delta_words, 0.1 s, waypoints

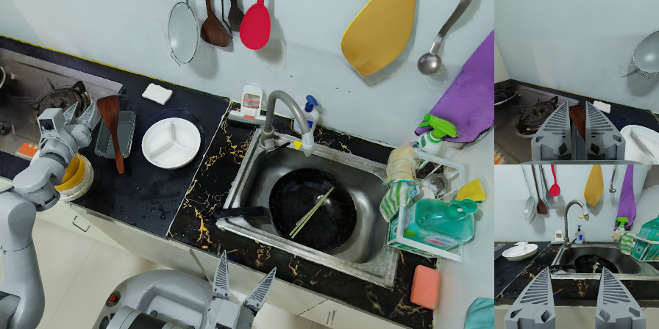R -1 855 172, 30 34 89, 95 1 -32, 119. L -487 795 618, -3 33 94, 100 0 4, 39. Camera 1157, -1 88 47, 100 1 0

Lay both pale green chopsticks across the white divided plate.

L left 17 up 6 away 7 cw 3 tipleft 1 open 1
